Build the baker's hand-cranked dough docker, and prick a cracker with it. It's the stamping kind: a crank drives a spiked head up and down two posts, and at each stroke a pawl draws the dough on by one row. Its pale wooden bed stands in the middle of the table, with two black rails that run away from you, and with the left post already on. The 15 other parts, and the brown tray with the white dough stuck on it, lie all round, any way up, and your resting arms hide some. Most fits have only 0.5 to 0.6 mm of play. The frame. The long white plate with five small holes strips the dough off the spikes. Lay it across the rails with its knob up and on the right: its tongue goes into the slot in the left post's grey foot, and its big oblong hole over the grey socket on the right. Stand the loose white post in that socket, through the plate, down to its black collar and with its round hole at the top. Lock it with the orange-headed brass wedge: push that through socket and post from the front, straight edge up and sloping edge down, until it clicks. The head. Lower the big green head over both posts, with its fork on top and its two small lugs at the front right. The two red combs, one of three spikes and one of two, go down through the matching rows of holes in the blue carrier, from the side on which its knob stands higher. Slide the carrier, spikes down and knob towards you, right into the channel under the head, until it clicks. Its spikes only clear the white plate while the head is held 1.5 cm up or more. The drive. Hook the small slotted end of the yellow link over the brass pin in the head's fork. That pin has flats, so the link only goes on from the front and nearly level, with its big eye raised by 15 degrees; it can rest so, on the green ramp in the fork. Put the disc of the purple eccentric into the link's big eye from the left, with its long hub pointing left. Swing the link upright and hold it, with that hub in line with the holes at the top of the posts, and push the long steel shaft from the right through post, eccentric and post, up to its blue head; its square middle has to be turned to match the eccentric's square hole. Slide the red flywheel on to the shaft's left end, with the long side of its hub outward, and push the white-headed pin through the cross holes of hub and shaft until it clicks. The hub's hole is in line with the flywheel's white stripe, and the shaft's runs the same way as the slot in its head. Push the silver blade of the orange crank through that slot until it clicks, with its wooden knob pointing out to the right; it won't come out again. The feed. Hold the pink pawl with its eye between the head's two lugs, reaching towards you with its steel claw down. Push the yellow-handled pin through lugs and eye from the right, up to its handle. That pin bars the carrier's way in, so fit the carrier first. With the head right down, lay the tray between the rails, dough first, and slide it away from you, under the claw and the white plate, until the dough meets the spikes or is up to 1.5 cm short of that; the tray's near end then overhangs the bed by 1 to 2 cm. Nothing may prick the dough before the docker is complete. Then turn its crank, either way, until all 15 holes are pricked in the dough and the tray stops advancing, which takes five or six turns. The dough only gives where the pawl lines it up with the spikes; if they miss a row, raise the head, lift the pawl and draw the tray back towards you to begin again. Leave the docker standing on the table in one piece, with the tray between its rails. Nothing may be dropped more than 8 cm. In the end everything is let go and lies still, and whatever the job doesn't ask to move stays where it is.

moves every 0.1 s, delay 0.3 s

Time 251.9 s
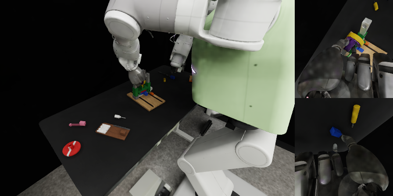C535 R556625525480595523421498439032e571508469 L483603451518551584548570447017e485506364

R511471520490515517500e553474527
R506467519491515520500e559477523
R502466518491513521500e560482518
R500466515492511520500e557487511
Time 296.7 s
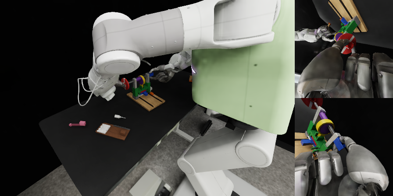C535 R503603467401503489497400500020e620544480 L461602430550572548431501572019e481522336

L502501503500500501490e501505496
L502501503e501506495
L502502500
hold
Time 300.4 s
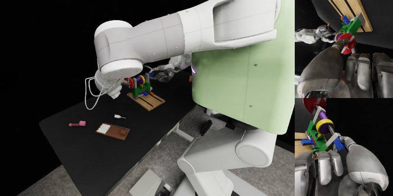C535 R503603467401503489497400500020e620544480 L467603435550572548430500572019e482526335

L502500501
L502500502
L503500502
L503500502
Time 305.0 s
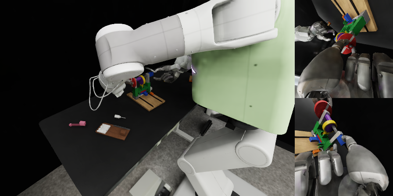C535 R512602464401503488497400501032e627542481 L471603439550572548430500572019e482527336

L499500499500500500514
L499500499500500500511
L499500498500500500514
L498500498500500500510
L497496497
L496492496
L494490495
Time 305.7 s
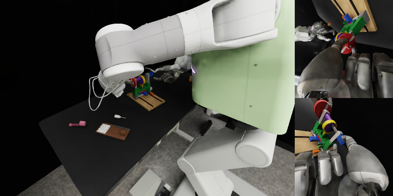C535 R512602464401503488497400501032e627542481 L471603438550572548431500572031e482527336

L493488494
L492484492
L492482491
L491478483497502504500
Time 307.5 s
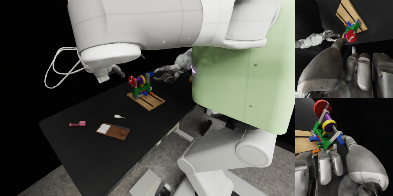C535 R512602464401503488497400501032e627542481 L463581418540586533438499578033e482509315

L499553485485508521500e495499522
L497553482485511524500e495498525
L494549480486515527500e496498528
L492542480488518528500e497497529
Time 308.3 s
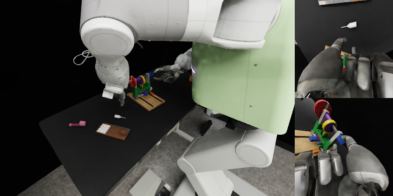C535 R512602464401503488497400501032e627542481 L459619404481598494464498593033e479508333

L500507494499522514500e503496523
L501504495499518511500e503497519
L501502497499513507500e502497513
L502501499500508503500e501499508
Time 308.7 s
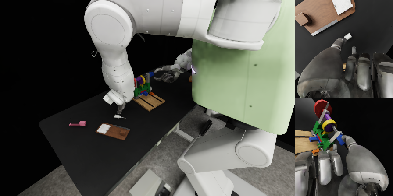C535 R512602464401503488497400501032e627542481 L457626399450587501499498600033e480506344

L500500500500503502500e501499503
hold
hold
hold
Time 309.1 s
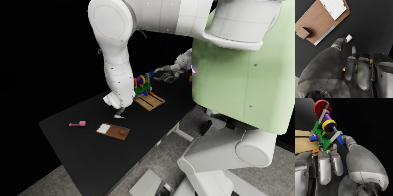C535 R512602464401503488497400501032e627542481 L458627397443582509516500599033e480506349

hold
L498504501
L497509501500498500500
L497511500500497500500
L496511500
L496512500
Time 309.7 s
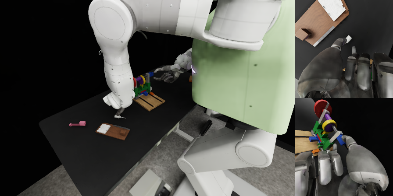C535 R512602464401503488497400501032e627542481 L457628397442581509516500599033e481507350

L496512500
L498508500
L499506500
L497507501
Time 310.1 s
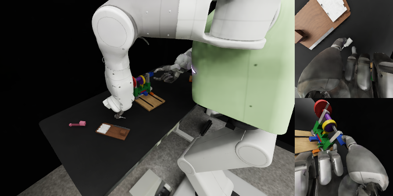C535 R512602464401503488497400501032e627542481 L455633398442581508514500599033e481511351

L498505500
L500503500
L500503500501499500490
L501504500501499500490
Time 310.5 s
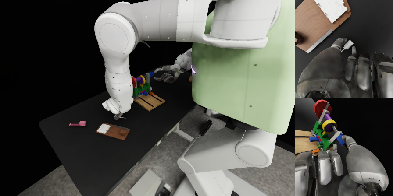C535 R512602464401503488497400501032e627542481 L454636398442581508514500599033e481515352

L501503500500500500486
L501502501500500500490
L500502501500500500484
L500501500500500500487
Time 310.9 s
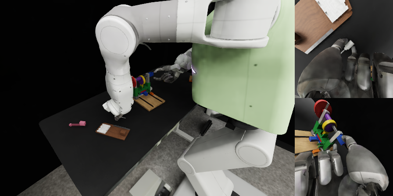C535 R512602464401503488497400501032e627542481 L454637398442581508513500599022e482516352

L501501499499500500489
L501501499499500500489
L501501499500500499489
hold
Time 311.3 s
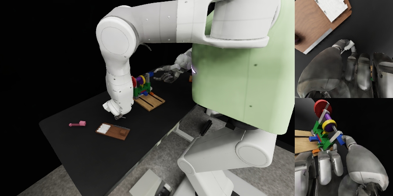C535 R512602464401503488497400501032e627542481 L454637398441581509513499599015e482516352

hold
L501488499
L501476499
L503463505500498498490
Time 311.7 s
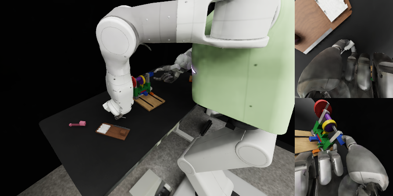C535 R512602464401503488497400501032e627542481 L454637398442581509513499599015e482515352

L510456509500497495490
L518458516501494492490
L525463521501492489490
L522471519501494490490
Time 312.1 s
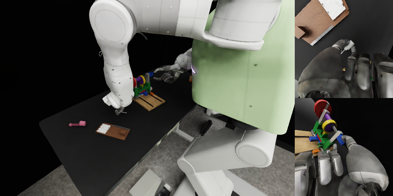C535 R512602464401503488497400501032e627542481 L457626399445583507512500599015e481506349

L516479514501496493490
L508490507500498496490
L501497502
Le499502495
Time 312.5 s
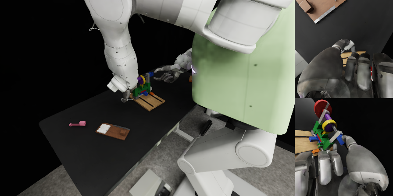C535 R512602464401503488497400501032e627542481 L466612407457590503502498600015e481494346

Le499503495
hold
hold
hold
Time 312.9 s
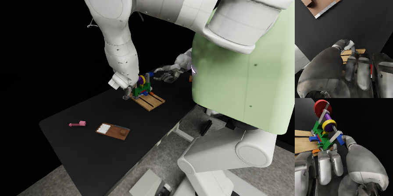C535 R512602464401503488497400501032e627542481 L468610408459591503501498600015e481493345

hold
L502502501501499499490e499503499
L511506504501498495490e498508499
L524511508500496490490e498514499
L536516510501494484490e497520499
L546517513501492479490e497526498
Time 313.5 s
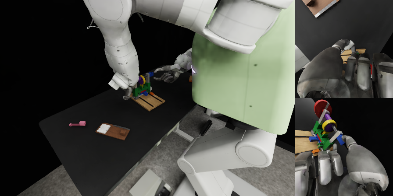C535 R512602464401503488497400501032e627542481 L469611408461592503500497600015e481494345

L554516516501491476490e497531496
L558512517502489472490e499534494
L561506519502488469490e501537491
L560499521503487467490e503539489
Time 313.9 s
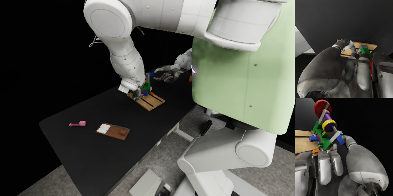C535 R512602464401503488497400501032e627542481 L486617414487599502489496599015e480504344

L555491521504486464490e505539486
L546483522505485464490e507538484
L535477522506484464490e510536482
L522473520507483465490e512534480
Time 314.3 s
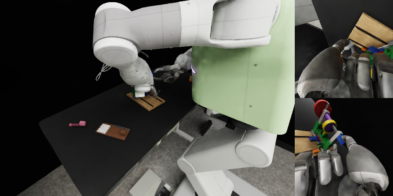C535 R512602464401503488497400501032e627542481 L513617424535593509469502595015e481519340

L508471518507482466490e513531478
L495471514508482469490e514528478
L485473509509482472490e515523478
L477477504508483475490e514519479
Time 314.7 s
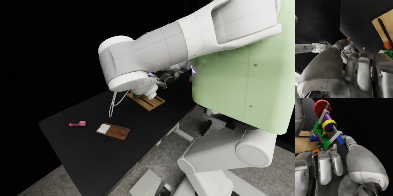C535 R512602464401503488497400501032e627542481 L525605435573560532450515585015e485534332

L472482500507484479490e513516481
L471486497507485483490e512512483
L475489495506488487490e510509486
L480493495504491491490e507506490
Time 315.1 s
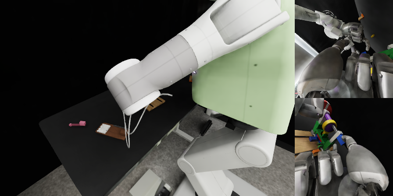C535 R512602464401503488497400501032e627542481 L517593439578522559437528573015e491544323

L488497497502495495490e504503494
L496499499e502501498
hold
hold
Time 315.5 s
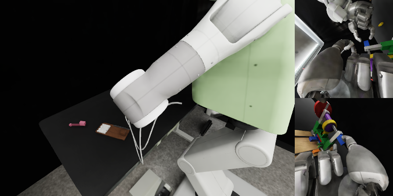C535 R512602464401503488497400501032e627542481 L507588438569503572431534564015e495548318

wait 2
R500500497499500501500e500501499
R500502491495500502500e501504498
R499504482489499504500e501508495
R498506475484498507500e501511493
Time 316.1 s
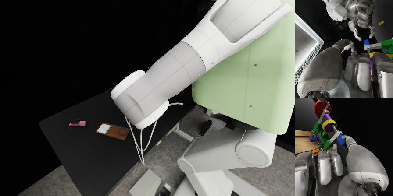C535 R512602464401503488497400501032e627543480 L507588438569503573431534564015e495548317

R499505470481498509500e502514491
R500503468478498510500e503516489
R502501468476499512500e504517487
R504498470476500513500e505518486
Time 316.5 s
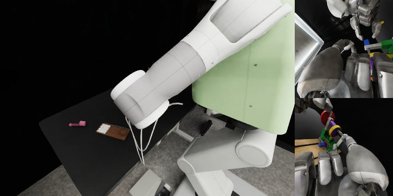C535 R511604456401492487506402520032e628546478 L507588438569503573431534564015e495548317

R506495473477501514500e506518485
R508493478478502514500e506517484
R510493483479503514500e507516484
R511492488482504514500e507514484
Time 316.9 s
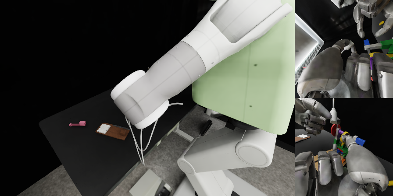C535 R513603443405469493523418553032e630553473 L507588438569503573431534564015e495548317

R512493491485504512500e507512486
R511495494488503509500e506509488
R509496497491503507500e504506491
R505497499495502504500e502504495
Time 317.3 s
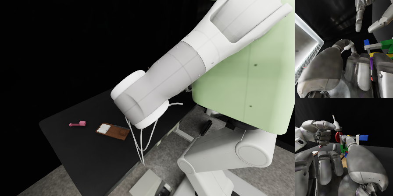C535 R517600437414450510541444572032e633560466 L507588438569503573431534564015e495548317

R501499499e501502498
hold
hold
hold
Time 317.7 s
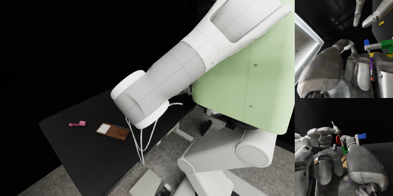C535 R520598436419444519548456576032e635562463 L507588438569503573431534564015e495548317

hold
R493492501499501501500
R485485503498502500500
R482483504498502500500
R482483503499502500500
R486487503
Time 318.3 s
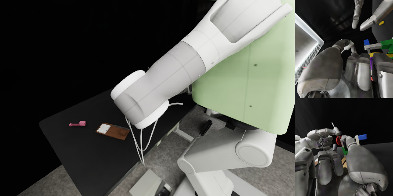C535 R518596436419444520549457576032e634562463 L507588438569503573431534564015e495548317

R491492503
R494496502
R495497501
R496498501
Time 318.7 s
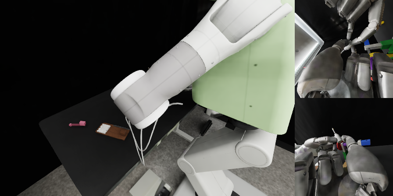C535 R512590437420445523550458575032e631562463 L507588438569503573431534564015e495548317

R498499501
R498500501500500500491
R497501502500500500491
R497501501
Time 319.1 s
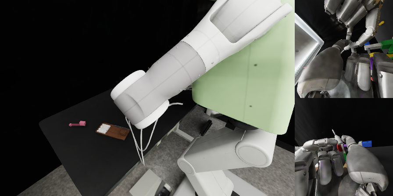C535 R510589438420445523551458575032e630563464 L507588438569503573431534564014e495548317

R498501501500500500489
R498501501500500500489
R498500501500500500484
R499500501500501500487
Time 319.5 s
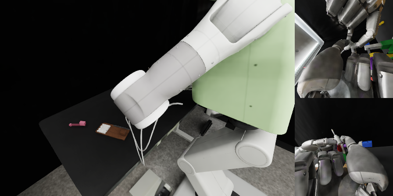C535 R509589438420445523551458575022e629563464 L507588438569502573431534564014e495548317

R500500500500501500487
R500500501500500500487
hold
hold
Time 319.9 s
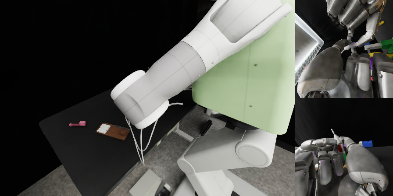C535 R508589438420445523551458575016e629563463 L507588438569503573431534564014e495548317

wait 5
L500500499500500500514
L500501499500500500511
L500502498500500500515
L500502497500500500510
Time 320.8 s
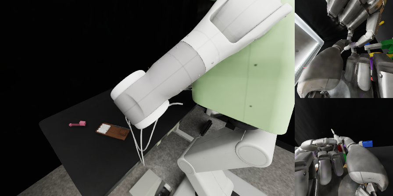C535 R508589438420445523551458575016e629563463 L507588438569503573431534564014e495548317

L496501494500500500505
L493500492
L490500491e504501491
L489500490e505501490
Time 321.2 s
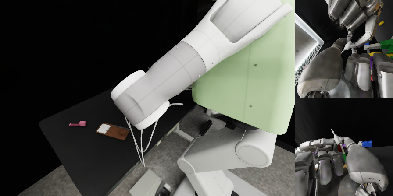C535 R508589439420445523551458575016e629563463 L507589436569502573431534564029e495548316

L493501492
L493499493
L492499492
L492499492
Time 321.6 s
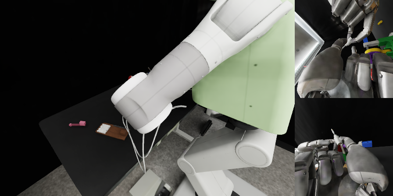C535 R508589439420445523551458575016e629563463 L503589433569502573431535564029e496547313

L489491489
L486483485
L487483488e502492485
L491486492e503495488
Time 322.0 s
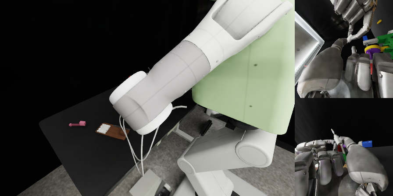C535 R508589439420445523551458575016e629563463 L500587429569502572431535564029e496546311

L497494495
L498499499
hold
hold
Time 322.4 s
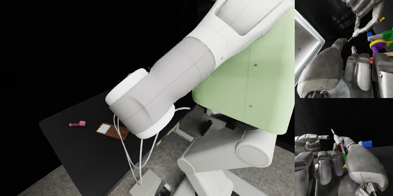C535 R508589439420445523551458575016e629563463 L496581425569502572431534564029e496542306

hold
L496505499498500502500e500500500
L485518498493499507500e499499502
L469535495486497514500e497499504
L452548489480495519500e497499505
L436555480476492523500e496498506
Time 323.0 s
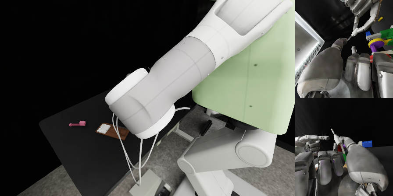C535 R508589439420445523551458575016e629563463 L494583424568507573430534563029e496542306

L423556469473490525500e495498506
L412551458471488526500e495498507
L407540449471486526500e495497507
L409527443473485525500e496497507
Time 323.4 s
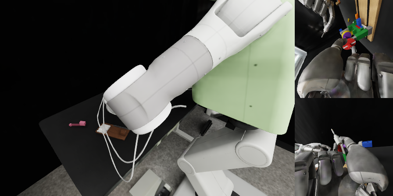C535 R508589439420445523551458575016e629563463 L470606417552551568415528544029e494541308

L418515441476486523500e496498506
L431506446480488519500e497498505
L450500458485490513500e497498505
L472498475491494508500e498499503
